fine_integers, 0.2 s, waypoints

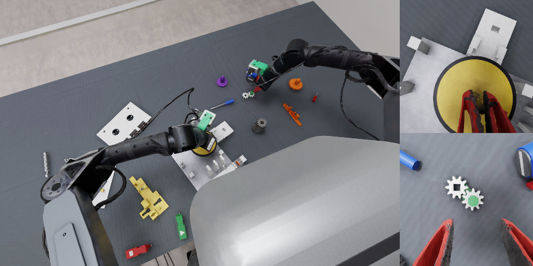R 522 -353 77, 24 13 -96, 48 -88 0, 39. L 397 -41 112, 25 -39 -88, -82 -58 3, 8. Camera 169 76 773, 34 -15 -93, -40 -91 0
52152,-35279,7741,-29547,-7624,-4042,3895,39716,-4051,11250,25218,-12933,6060,793

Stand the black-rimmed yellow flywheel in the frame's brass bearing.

52157,-35281,7708,-29553,-7598,-4034,3972,40293,-4745,11513,24987,-13005,6510,0
